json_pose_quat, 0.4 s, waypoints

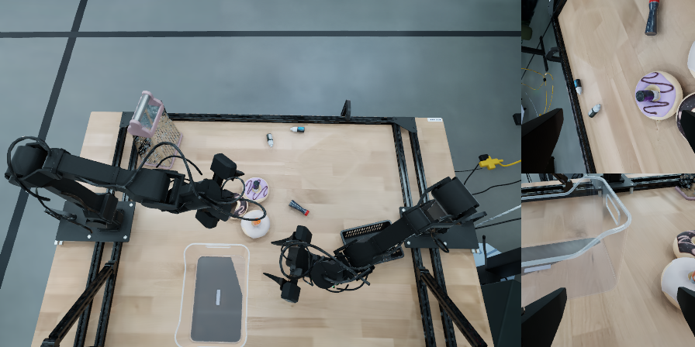R -117 -11 88, 23 89 -40, 97 -25 0, 79. L 45 87 189, 43 -64 -64, -61 31 -73, 79. Camera -295 20 1034, 41 0 -91, 1 -100 0
{"right": {"position": [-0.117, -0.011, 0.088], "rotation": [0.335, -0.660, -0.514, -0.434], "gripper": 0.079}, "left": {"position": [0.045, 0.087, 0.189], "rotation": [0.056, -0.405, 0.809, -0.423], "gripper": 0.079}}

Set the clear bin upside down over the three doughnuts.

{"right": {"position": [-0.206, 0.012, 0.065], "rotation": [0.368, -0.607, -0.597, -0.374], "gripper": 0.080}, "left": {"rotation": [0.056, -0.404, 0.809, -0.423], "gripper": 0.080}}
